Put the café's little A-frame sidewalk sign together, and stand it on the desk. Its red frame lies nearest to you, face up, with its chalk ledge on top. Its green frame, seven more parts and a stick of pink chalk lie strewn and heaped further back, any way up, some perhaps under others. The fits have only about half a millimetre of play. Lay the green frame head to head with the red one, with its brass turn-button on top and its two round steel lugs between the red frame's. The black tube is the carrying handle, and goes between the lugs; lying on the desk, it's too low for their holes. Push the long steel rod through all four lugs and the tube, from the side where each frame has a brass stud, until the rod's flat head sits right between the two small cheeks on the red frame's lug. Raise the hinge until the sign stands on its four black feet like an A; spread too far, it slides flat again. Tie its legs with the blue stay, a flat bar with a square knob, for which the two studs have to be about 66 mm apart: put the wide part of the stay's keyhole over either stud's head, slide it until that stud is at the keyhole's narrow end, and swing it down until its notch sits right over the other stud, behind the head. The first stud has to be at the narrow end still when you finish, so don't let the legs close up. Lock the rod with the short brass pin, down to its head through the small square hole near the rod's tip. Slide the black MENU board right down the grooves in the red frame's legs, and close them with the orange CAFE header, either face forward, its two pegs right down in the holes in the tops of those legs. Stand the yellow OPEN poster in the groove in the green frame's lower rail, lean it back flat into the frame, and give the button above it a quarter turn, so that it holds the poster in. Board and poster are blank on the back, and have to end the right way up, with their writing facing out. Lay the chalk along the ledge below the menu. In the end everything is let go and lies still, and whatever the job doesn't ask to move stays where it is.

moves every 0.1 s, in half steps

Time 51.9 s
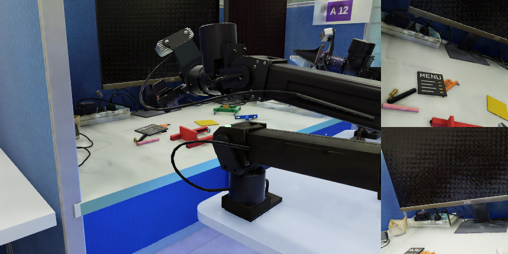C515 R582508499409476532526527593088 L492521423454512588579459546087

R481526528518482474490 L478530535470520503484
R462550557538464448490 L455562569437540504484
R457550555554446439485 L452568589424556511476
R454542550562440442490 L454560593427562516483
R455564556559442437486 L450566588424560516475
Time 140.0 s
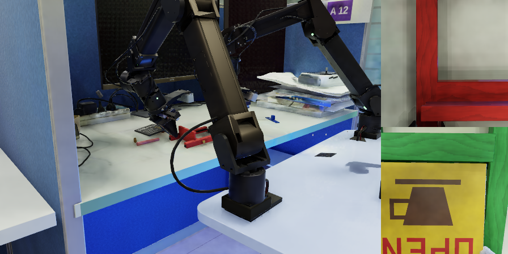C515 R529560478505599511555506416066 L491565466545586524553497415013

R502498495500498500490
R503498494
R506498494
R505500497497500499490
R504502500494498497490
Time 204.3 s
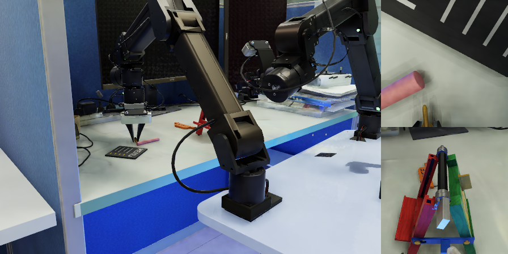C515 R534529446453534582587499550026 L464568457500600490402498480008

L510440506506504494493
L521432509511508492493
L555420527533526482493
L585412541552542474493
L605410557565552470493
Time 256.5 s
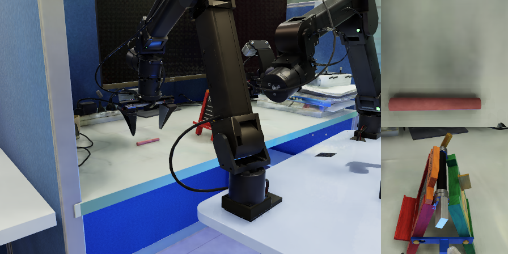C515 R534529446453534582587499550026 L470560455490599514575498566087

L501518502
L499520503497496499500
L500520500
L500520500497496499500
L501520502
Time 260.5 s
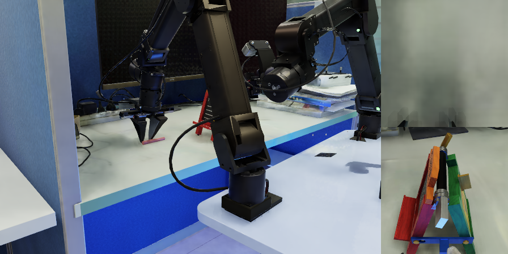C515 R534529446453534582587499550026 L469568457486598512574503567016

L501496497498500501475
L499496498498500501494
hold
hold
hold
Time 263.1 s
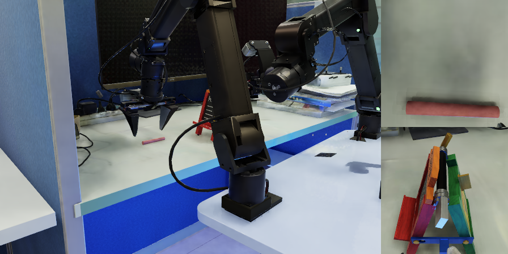C515 R534529446453534582587499550026 L471560455489598513574500567086

L506484494502496495500
L503494496
L502502499
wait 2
L503506501499500498500
L506512503
L507516505498502501500
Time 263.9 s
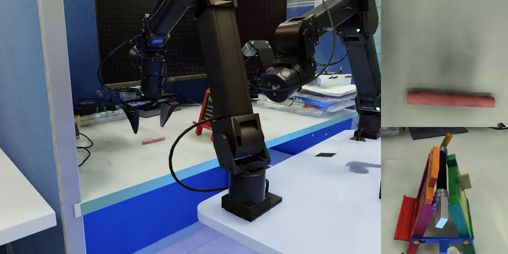C515 R534529446453534582587499550026 L471559455490599513573498568086

L506520506496504502500
L506520506
L505520504
L506518506499502503500
L505516504
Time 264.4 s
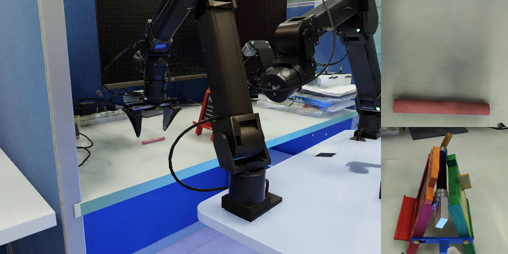C515 R534529446453534582587499550026 L473562457489599513575500566086

L505518504498502501500
L504520503496502502500
L505520504
L504520503
L501522502498502501500
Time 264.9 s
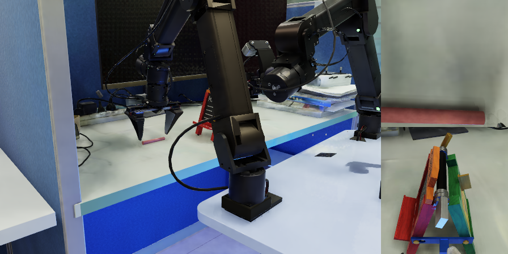C515 R534529446453534582587499550026 L474565458489599512576501565086

L500520500
L498520501
L498520501
L499518498
L499512498
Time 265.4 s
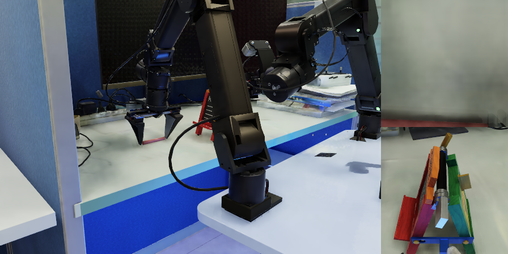C515 R534529446453534582587499550026 L474568458489599512576501565086

L499508498
L499506498
L499506498
L499506498498500501460
L499506498498500501460
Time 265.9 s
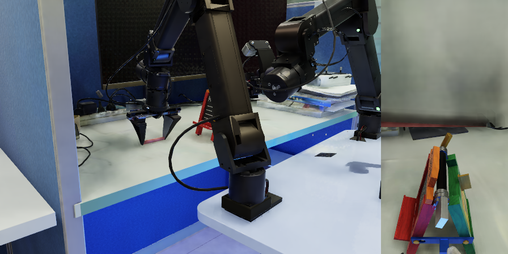C515 R534529446453534582587499550026 L474568458488599512576501565073

L500504500500502500460
L500502500500502500460
L500502500500500500460
hold
hold
L500500500
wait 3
L500478500
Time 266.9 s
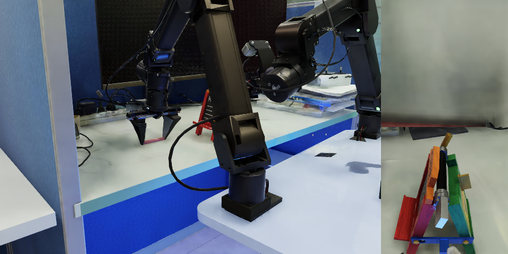C515 R534529446453534582587499550026 L474568458488599511576501565072

L500454500
L507444501504510498490
L514446501508520498490
L534462504518548495490
L548472508526572493490
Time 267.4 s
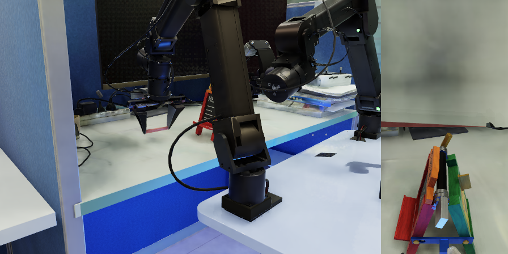C515 R534529446453534582587499550026 L478560458493598519587496549072

L554474516532586492490
L554472521535592493490
L555472518536592495490
L559474516536592495490
L563472516536592492490
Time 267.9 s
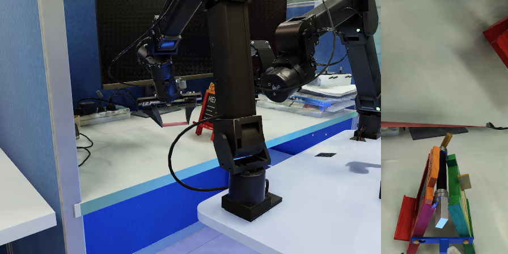C515 R534529446453534582587499550026 L492556462520590538597487480072

L562472514536592492490
L566472512536594490490
L567474512536594490490
L560476506531582490490
L554476503527570490490
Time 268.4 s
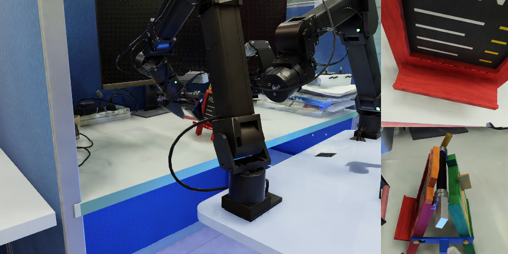C515 R534529446453534582587499550026 L505552465551579534562495421072

L537480501519542492490
L520484499510520493490
L509486500504506495490
L507488501502502495490
L507488501502500495490
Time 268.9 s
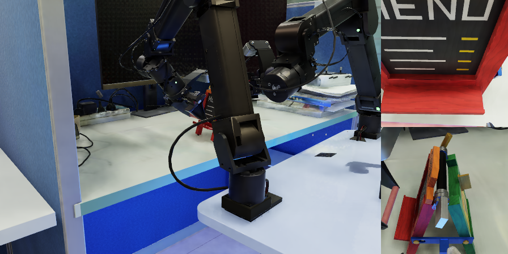C515 R534529446453534582587499550026 L508551464556577531551498414072

L507488501502500495490
L505490502
L504492503
L503494501
hold
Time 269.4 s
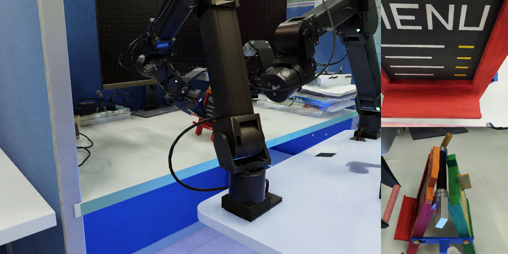C515 R534529446453534582587499550026 L508550465557576531550497414072

hold
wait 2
L504504503
L507508505501498502490
L511510508
L506508506
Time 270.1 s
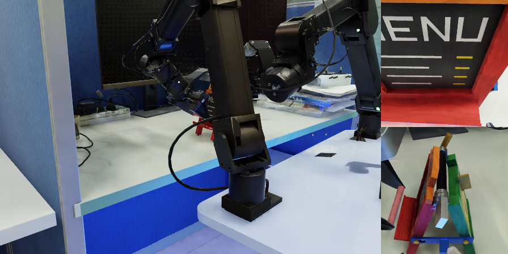C515 R534529446453534582587499550026 L510551465557576532550498414072

L505508504502498504490
L506510506
L508512507502496504490
L503512505
L503512505
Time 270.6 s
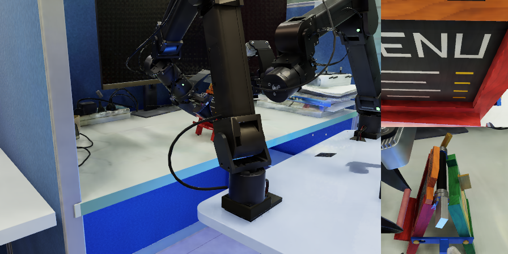C515 R534529446453534582587499550026 L512552466556575534552500414072

L502512508
L503512505500498504490
L499518503
L498520501
L496516502
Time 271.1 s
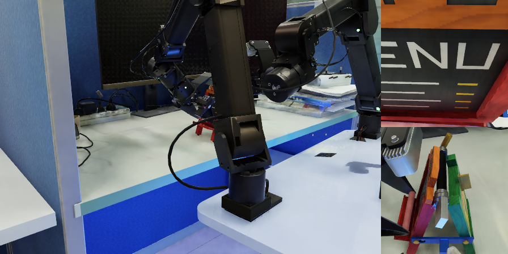C515 R534529446453534582587499550026 L514554467556575535552501414072

L496518500
L495522498
L495520498
L494514501
L494510501
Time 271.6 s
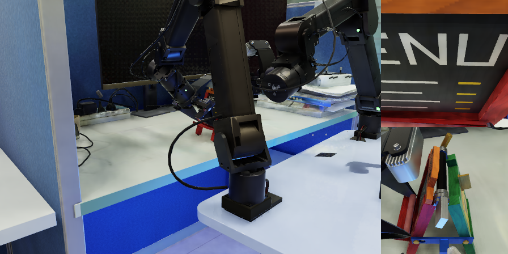C515 R534529446453534582587499550026 L514556467556575535552501414072

L496510500
L496510500
L496508500
L496508497
L497504499
hold
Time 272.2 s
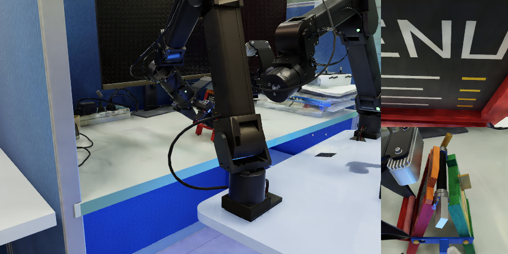C515 R534529446453534582587499550026 L513557467555576534552501415072

hold
hold
hold
L498500501500500500514
L500500500500500500512
L500500500500500500509
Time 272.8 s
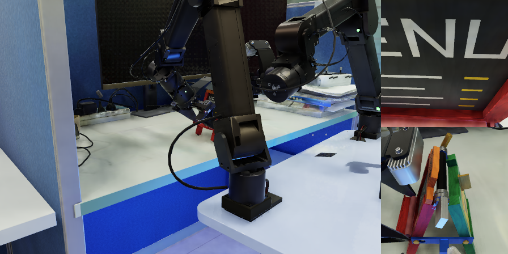C515 R534529446453534582587499550026 L513557468555576534552501415083

hold
hold
hold
L493482495
L484466488502500499500
L477454483
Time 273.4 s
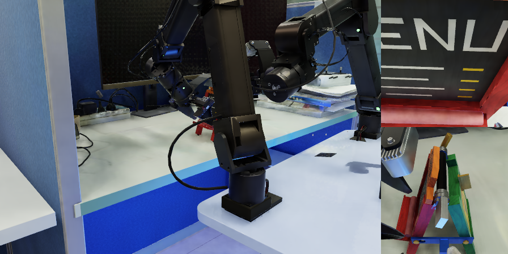C515 R534529446453534582587499550026 L511553466554577535553501415083

L476452481
L472452474
L464452467
L455452463
L454454461
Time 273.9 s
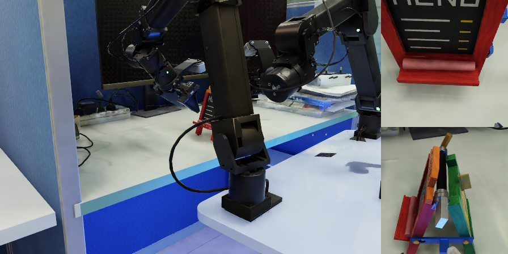C515 R534529446453534582587499550026 L500543460553577535554502416083

L477470474
L499488489
L509496500
L507496501
L507496501
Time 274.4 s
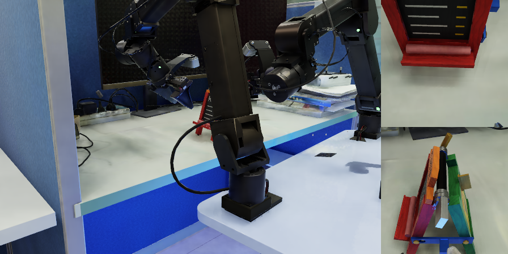C515 R534529446453534582587499550026 L497541458554577535553502415083

L505496502
L504498500
hold
hold
hold
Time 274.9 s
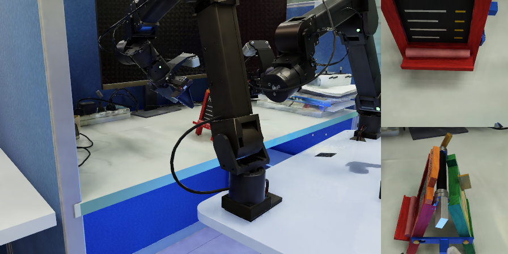C515 R534529446453534582587499550026 L498540458555576536553502415083

hold
hold
hold
hold
hold
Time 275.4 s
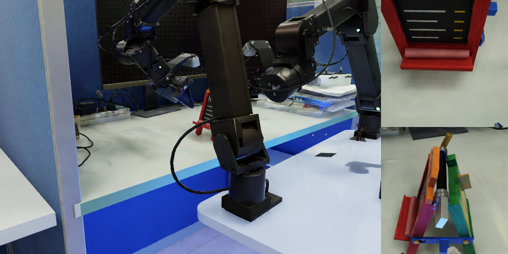C515 R534529446453534582587499550026 L498540458555576535553502415083

hold
hold
hold
hold
hold
